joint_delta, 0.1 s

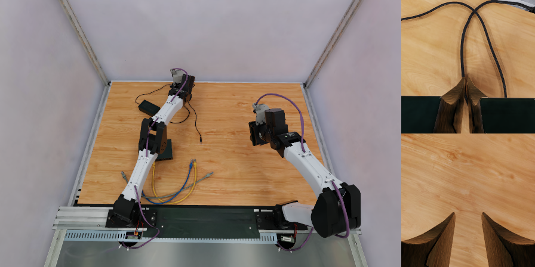R joints 15 74 53 -25 -3 -4, 324 -209 138, 65 24 -72, 35 -94 0, 35. L joints -21 162 149 -33 -37 -25, 643 164 22, 73 37 -58, 39 -92 -10, 2. Camera -152 20 963, 51 1 -86, 1 -100 0

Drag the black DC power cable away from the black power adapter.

R500500500500500500499 L499491504529499499498
